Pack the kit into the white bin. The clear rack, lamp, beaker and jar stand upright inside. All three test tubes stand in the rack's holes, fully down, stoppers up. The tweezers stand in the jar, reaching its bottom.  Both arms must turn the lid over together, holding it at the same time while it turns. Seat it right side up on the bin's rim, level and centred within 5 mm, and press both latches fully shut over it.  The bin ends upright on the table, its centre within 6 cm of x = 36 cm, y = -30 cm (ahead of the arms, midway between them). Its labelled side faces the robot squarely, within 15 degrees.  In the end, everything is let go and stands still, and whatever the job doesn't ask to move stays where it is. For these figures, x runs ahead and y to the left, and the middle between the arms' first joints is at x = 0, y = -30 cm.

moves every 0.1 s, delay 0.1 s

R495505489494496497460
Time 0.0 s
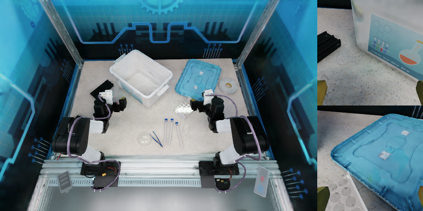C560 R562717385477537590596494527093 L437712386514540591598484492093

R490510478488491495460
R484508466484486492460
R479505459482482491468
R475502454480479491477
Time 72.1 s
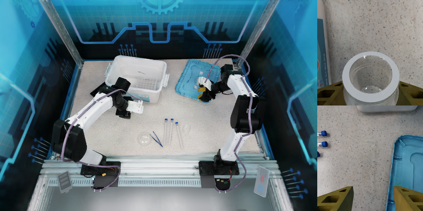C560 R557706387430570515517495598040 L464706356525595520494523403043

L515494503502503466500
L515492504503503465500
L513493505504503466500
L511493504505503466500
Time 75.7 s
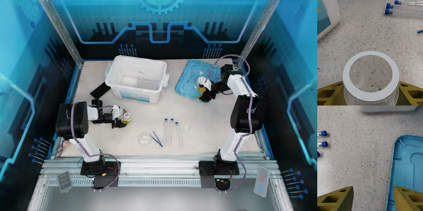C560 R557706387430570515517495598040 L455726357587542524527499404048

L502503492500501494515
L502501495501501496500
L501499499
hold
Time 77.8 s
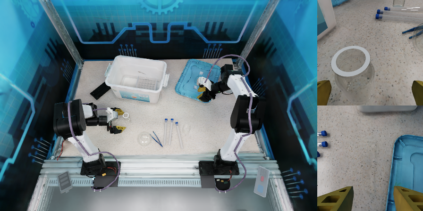C560 R557706387430570515517495598040 L449722352590537521523499403084

L482480491489498504500
L483478489485494508500
L484475487483490512500
L493470481484487517495
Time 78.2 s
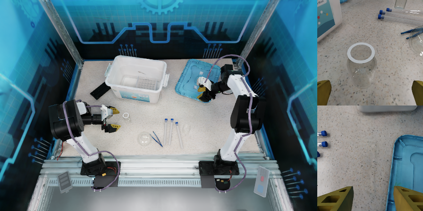C560 R557706387430570515517495598040 L443717351588542522528494404084

L502470476484485519495
L514471464482483521492
L523474456480483521492
L524480456480481520492
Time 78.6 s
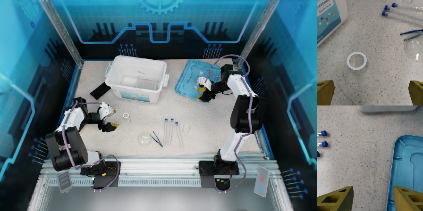C560 R557706387430570515517495598040 L446704346575560530539497408075

L521487461481479518492
L515495468483478516492
L513497477487474517492
L512495486492471519492
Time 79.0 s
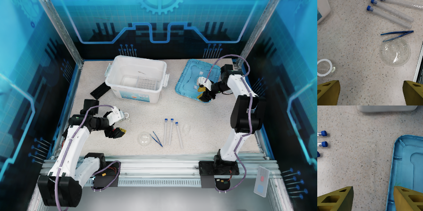C560 R557706387430570515517495598040 L458697332560575527546495411063

L516491492499480515492
L517486501506488509492
L516486509509492503493
L520487512509495499500
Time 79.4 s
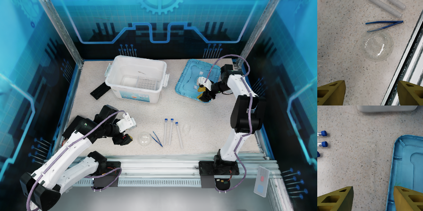C560 R557706387430570515517495598040 L466698324546586523550496414051

L523488515510496497500
L525489517511498495500
L524492519510498494500
L522494520510497494500
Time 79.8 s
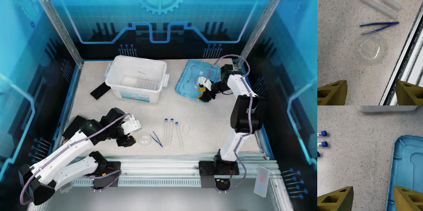C560 R557706387430570515517495598040 L471699322545587522548498412049

L518495518509497494500
L513498514508497496500
L508499512507497497500
L506502510505497498500
